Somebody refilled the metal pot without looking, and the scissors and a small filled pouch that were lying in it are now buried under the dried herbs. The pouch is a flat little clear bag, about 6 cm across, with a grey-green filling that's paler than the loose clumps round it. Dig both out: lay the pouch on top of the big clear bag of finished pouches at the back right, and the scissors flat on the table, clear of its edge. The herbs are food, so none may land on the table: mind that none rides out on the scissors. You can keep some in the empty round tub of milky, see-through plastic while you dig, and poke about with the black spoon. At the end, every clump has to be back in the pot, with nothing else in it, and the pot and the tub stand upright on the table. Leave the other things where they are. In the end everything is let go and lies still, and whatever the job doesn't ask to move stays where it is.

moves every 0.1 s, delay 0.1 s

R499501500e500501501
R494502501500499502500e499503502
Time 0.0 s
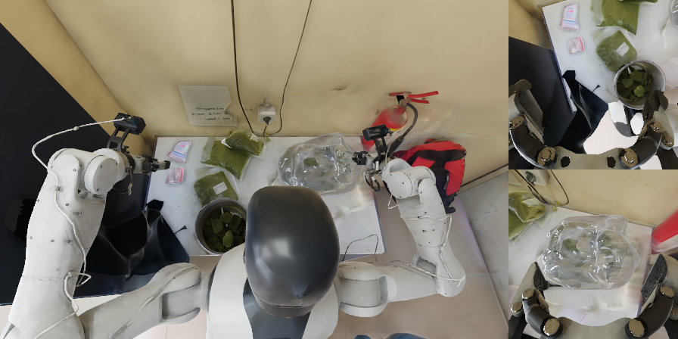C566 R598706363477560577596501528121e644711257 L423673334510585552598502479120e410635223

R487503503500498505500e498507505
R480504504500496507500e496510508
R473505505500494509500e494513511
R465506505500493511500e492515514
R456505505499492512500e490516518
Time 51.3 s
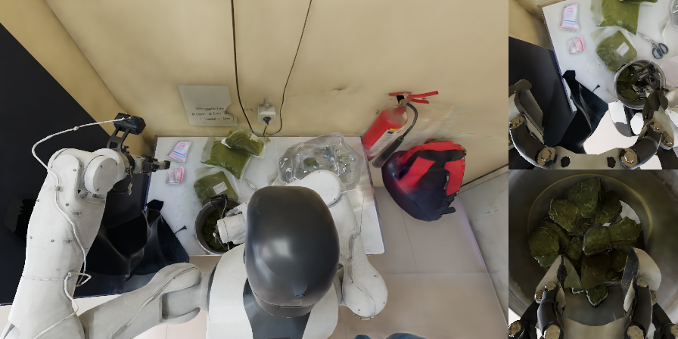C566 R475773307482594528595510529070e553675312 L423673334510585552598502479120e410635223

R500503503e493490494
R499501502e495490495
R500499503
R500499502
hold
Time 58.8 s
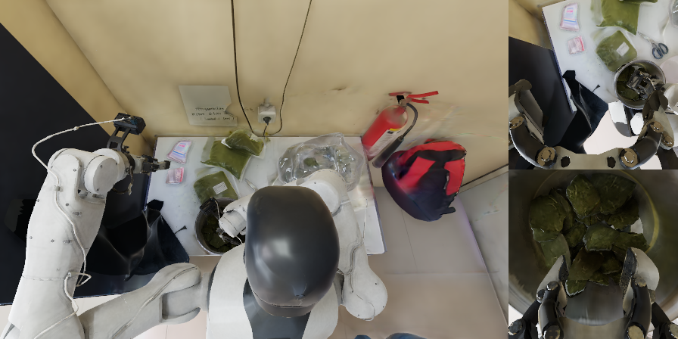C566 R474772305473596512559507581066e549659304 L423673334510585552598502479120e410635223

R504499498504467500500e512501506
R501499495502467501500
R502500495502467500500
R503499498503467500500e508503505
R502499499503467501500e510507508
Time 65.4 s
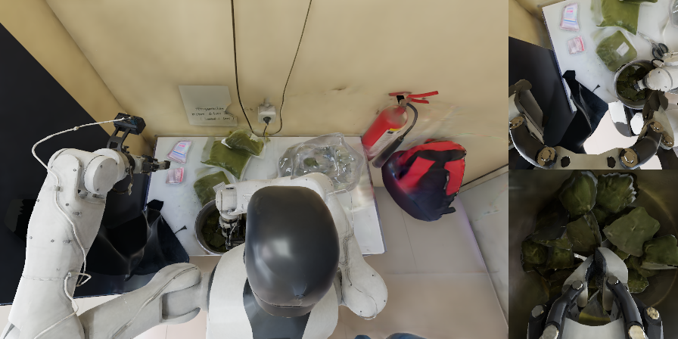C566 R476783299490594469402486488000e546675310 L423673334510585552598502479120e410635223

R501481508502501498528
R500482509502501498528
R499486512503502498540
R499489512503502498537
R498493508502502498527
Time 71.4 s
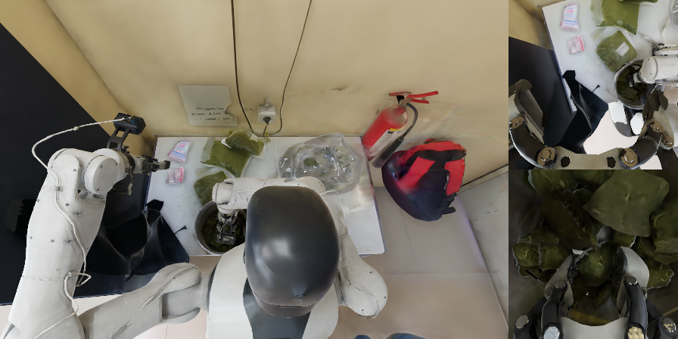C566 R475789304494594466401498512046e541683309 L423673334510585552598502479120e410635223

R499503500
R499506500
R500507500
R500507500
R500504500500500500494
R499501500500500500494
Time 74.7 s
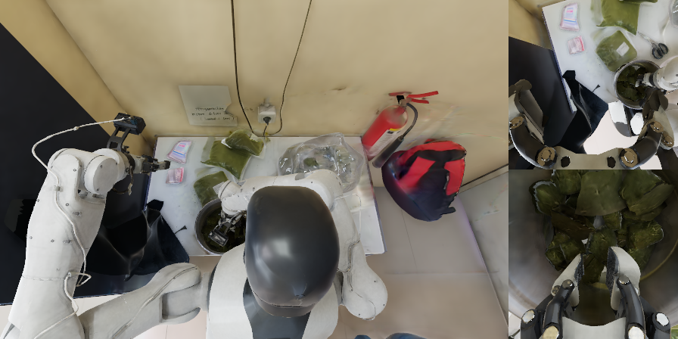C566 R479775305484597482422499563027e548663306 L423673334510585552598502479120e410635223

R512497501505529497500
R512498501505528497500e513493502
R512498501505528497500e515500507
R509499497503528498500
R509500497503528498500
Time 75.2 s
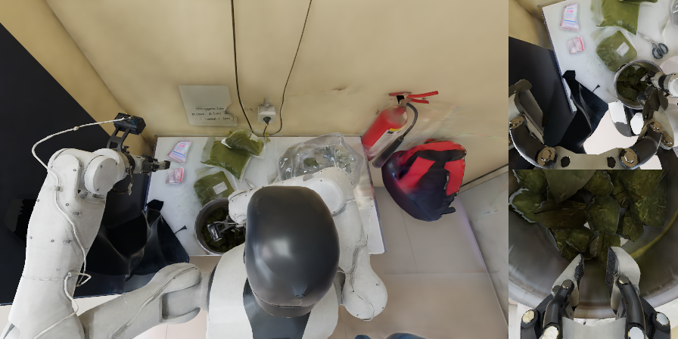C566 R485775306484599500465495594027e552658305 L423673334510585552598502479120e410635223

R508502499503523498500
R507504499503518498500e506511509
R504506500502511499500e507515512
R501507496499505500500
R500504498
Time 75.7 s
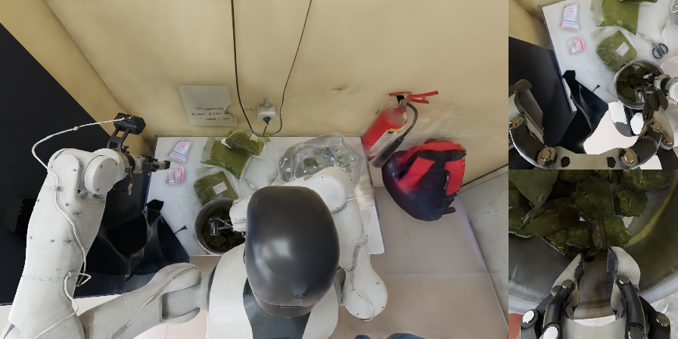C566 R488777306488599508493491599027e554661307 L423673334510585552598502479120e410635223

hold
hold
hold
R499499500500496500500
R499499499499492501500
R499500499498484501500
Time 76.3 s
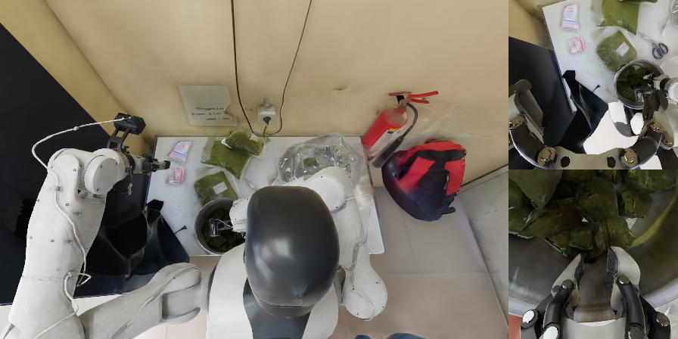C566 R488777305487599506487492599027e554662308 L423673334510585552598502479120e410635223

R499499500497477501500e510507507
R499499501497472501500e511510509
R498499499496469501500
R497499497496468501505
R498500499496468501505
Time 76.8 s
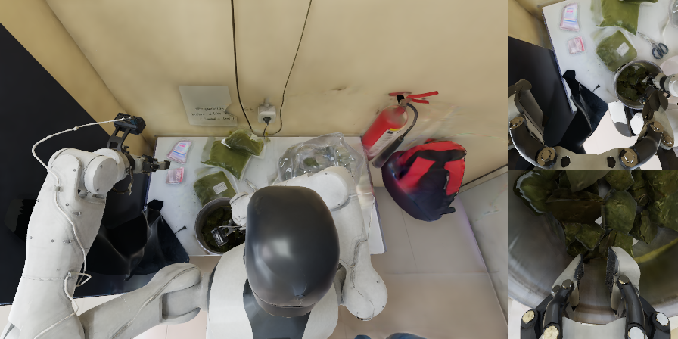C566 R487777304487599493439498579028e557665310 L423673334510585552598502479120e410635223

R498500499496468501505e505519509
R498500499496468501500e506523511
R496499496494468501500
R497499496495468501500
R496500497495470502500
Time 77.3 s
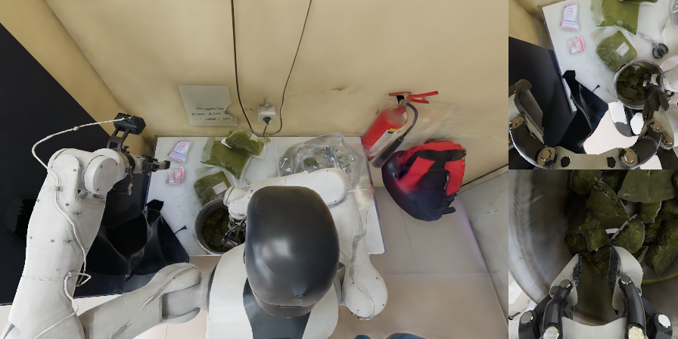C566 R487777303496598480404502529033e556672312 L423673334510585552598502479120e410635223

R496501496494471501500e473486487
R502504501498474499505e471485486
R503506503499478499505e477492489
R502506503500489499500
R501506503500496499500
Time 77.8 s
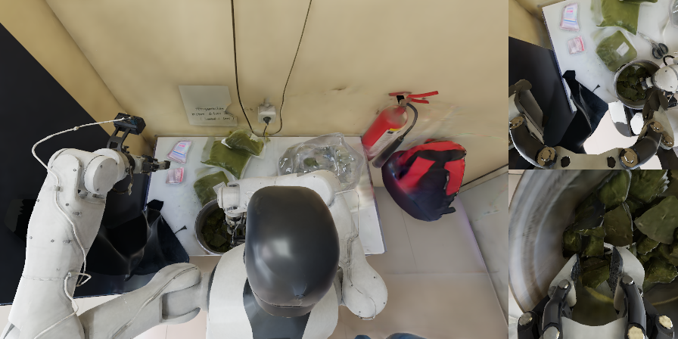C566 R486779302503596473400501492037e549672310 L423673334510585552598502479120e410635223

R500503502e493496495
Re494494496
hold
hold
hold
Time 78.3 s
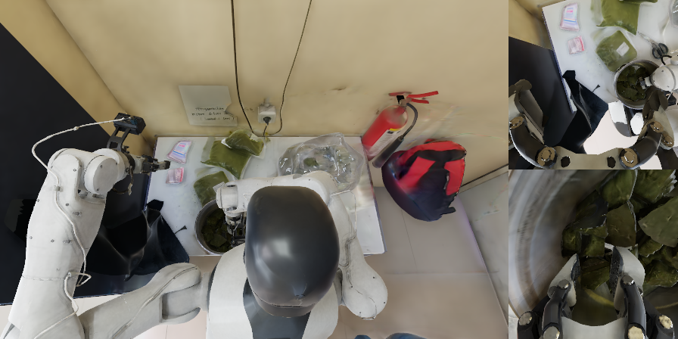C566 R486780302504596473400501490037e546672309 L423673334510585552598502479120e410635223

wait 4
R500503500
R501506500
R501507499
R501508499e494499497
R501508499e494498496
R502507501
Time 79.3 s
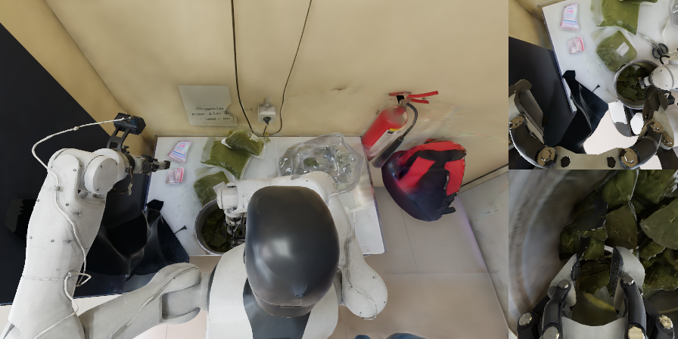C566 R486783302504596473400501490037e545672308 L423673334510585552598502479120e410635223

R501506502
R500507500
R500508500
R500508500
R501508500
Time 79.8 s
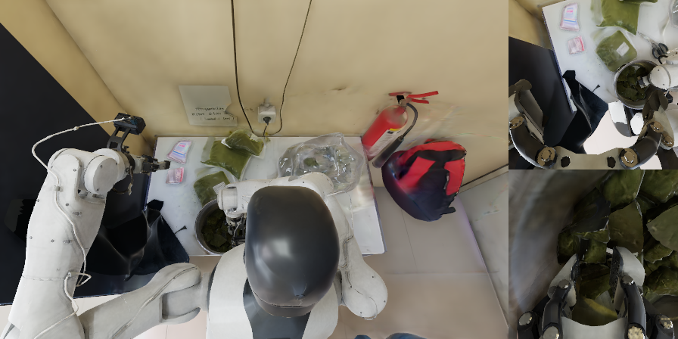C566 R487786302504596473400501491037e544674308 L423673334510585552598502479120e410635223

R501508500
R501508500
R501508500
R501508500
R501506500
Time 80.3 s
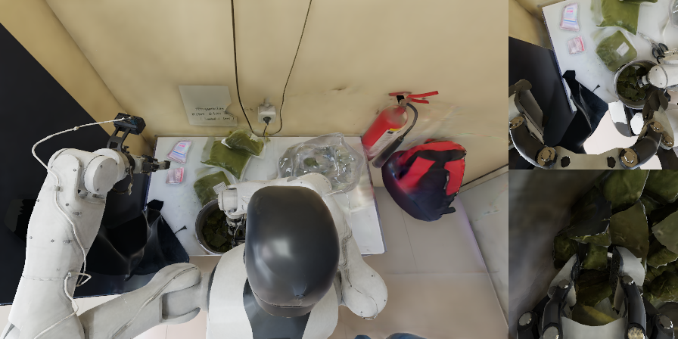C566 R487790302504596472400501491037e543676309 L423673334510585552598502479120e410635223

R500503500
hold
hold
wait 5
R501502500499499500500
R501504500497498499500
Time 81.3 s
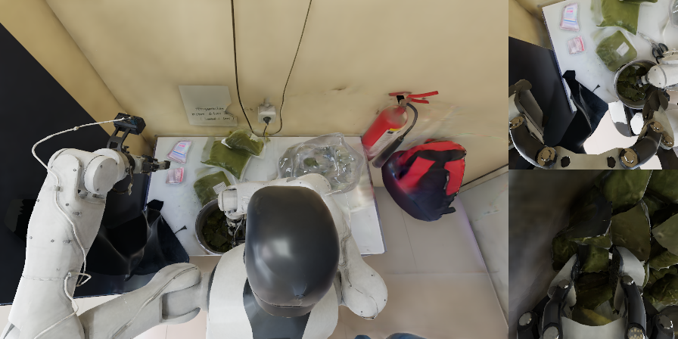C566 R487791302504596473401501490037e542677309 L423673334510585552598502479120e410635223

R500505499496498499500
R500506500497499499500
R500504500498499499463
R500501500499500500463
R500500500500500500473
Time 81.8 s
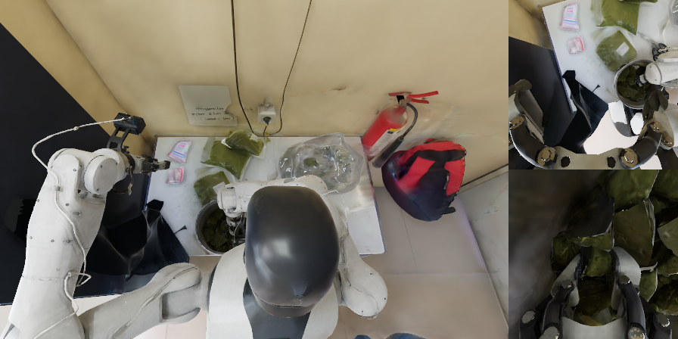C566 R487792302506595468401502488027e541679308 L423673334510585552598502479120e410635223

R500500499500500500474
R500500499500500500475
R500500500500500500475
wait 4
R500498500500500500507
R500496501
R499491502
R498487503
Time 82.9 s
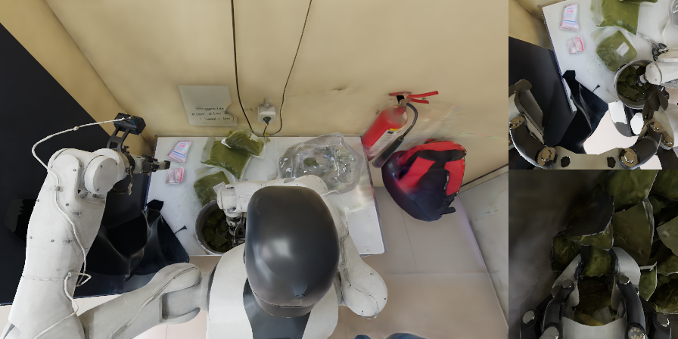C566 R487791302506595468401503488027e541678308 L423673334510585552598502479120e410635223

R498485504
R499485505
R499489504
R499492504
R500496502
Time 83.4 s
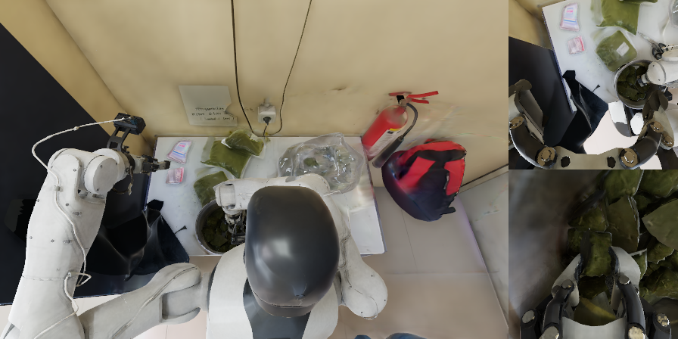C566 R486785303506595468401503487028e541675308 L423673334510585552598502479120e410635223

R500498502
R500499502
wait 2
R499495502
R499492503
R497488507502502500500
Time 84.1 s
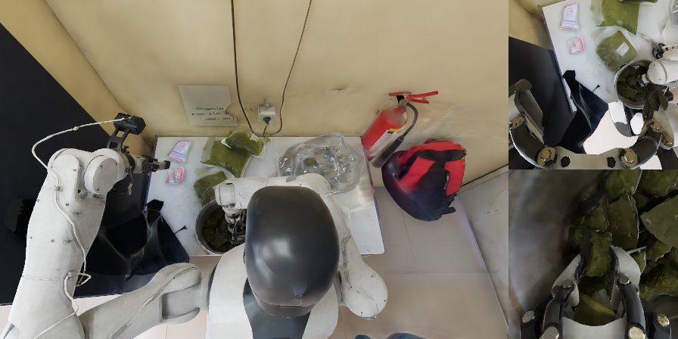C566 R486784304506595468401503487028e542674307 L423673334510585552598502479120e410635223

R496485510503505500500
R494487513506509501500
R494490515509512502500
R495494515510514502500
R496496516511516501500
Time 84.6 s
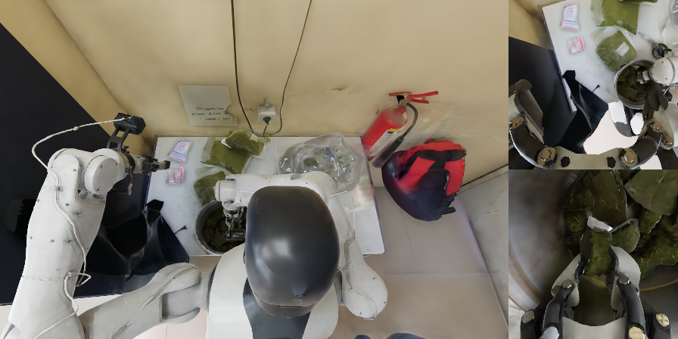C566 R483778311500598480400501506028e544669307 L423673334510585552598502479120e410635223

R496498516512516500500e495484490
R496498515512515501500e493485489
R498501513510512500500
R499503510507509500500
R499504506504505500500
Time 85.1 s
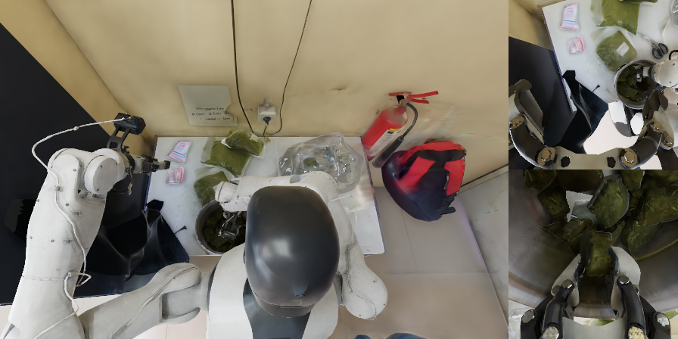C566 R481778318496600498405497530028e543664304 L423673334510585552598502479120e410635223

R501505502502502500500e506509508
R500503501e507510509
R499502496
R499501498
hold
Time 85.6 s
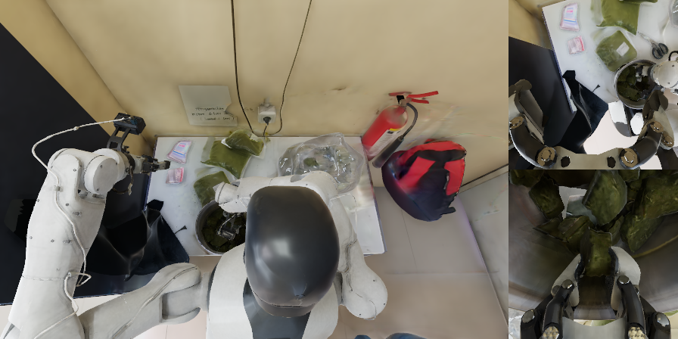C566 R481779319496600500405496532028e544666305 L423673334510585552598502479120e410635223

hold
R498498499
R495495499
R486492497500499502500
R479490496500497505500e503507505
R471492493499495508500e505512508
R466495490498494511500
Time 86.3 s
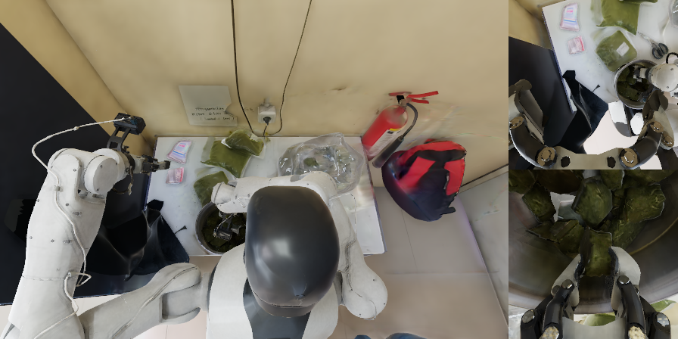C566 R474775318490600500404491528028e544667306 L423673334510585552598502479120e410635223

R469499490498495510500
R475501492498496508500
R484503496499497505500
R491504496499499503500e501512505
R496503498e502509504
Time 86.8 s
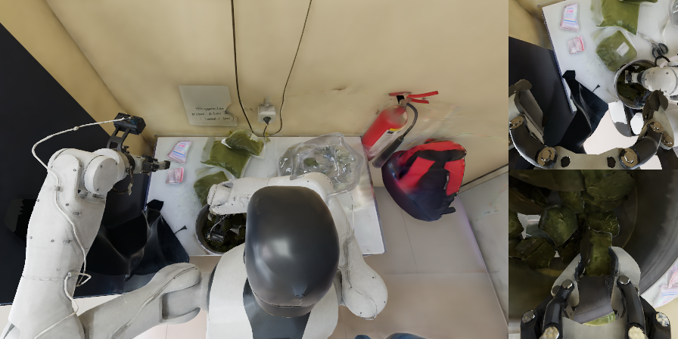C566 R463776315478598497405479522028e544672308 L423673334510585552598502479120e410635223

R499501499
hold
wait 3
R499503500
R498506500
R498507500
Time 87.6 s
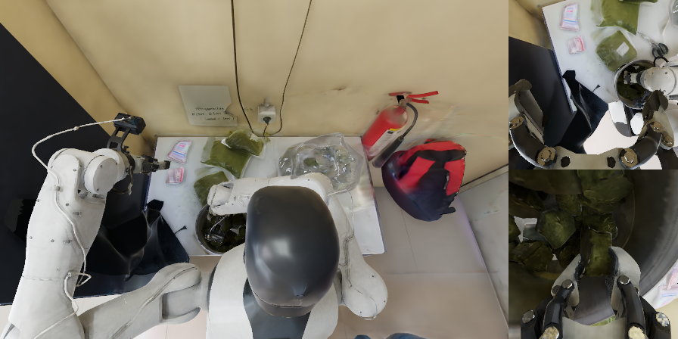C566 R463777315478597496405479522028e544674309 L423673334510585552598502479120e410635223

R498508500
R498508500
R498508499
R498507499e500512503
R498507499e501513504
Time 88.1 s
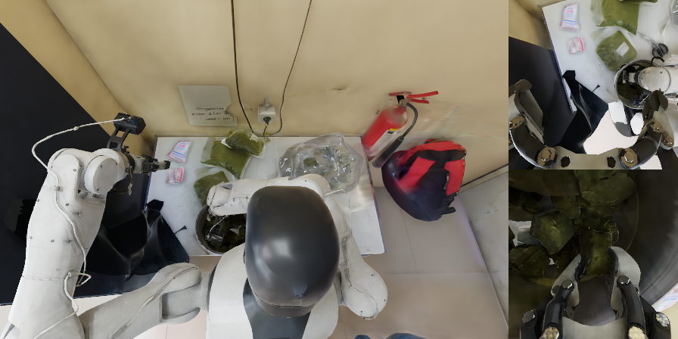C566 R462780315478597497405479522028e543677309 L423673334510585552598502479120e410635223

R498507499
R498507500
R498507500
R499505500500499500514
R500500500500500500513
